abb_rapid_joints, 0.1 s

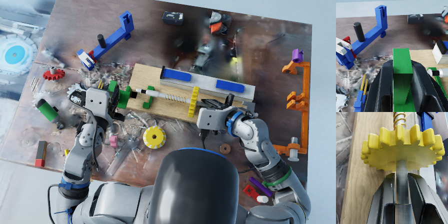R joints -29 -30 31 -23 -20 26 47, 296 -2 60, 46 69 -56, 78 -3 62, 15. L joints 13 37 35 -50 -54 54 6, 273 234 122, 96 -5 -28, -6 -100 -1, 16. Camera -1 41 859, 31 6 -95, 19 -98 0
T_ROB_R: MoveAbsJ [-29.4,-29.6,31.1,-23.1,-19.9,25.8,47.0], vmax, fine, tool0;
T_ROB_R: g_MoveTo 14.6;
T_ROB_L: MoveAbsJ [12.6,37.4,35.1,-49.7,-54.0,54.3,6.0], vmax, fine, tool0;
T_ROB_L: g_MoveTo 16.0;

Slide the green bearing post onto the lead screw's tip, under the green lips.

T_ROB_R: g_MoveTo 0.0;
T_ROB_L: MoveAbsJ [11.5,36.7,33.2,-50.1,-53.6,54.6,7.8], vmax, fine, tool0;
T_ROB_L: g_MoveTo 0.7;
